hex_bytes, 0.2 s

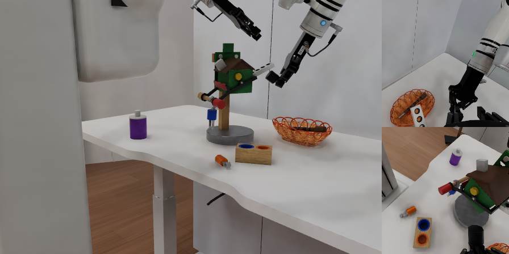R 225 97 876, -38 87 32, 23 -25 94, 8. L 161 -24 912, 70 63 -34, -22 -26 -94, 35. Camera 282, 0 24 97, 100 0 0

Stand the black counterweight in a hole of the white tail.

8858367837628C0984FFF8068048027FF8098066D8
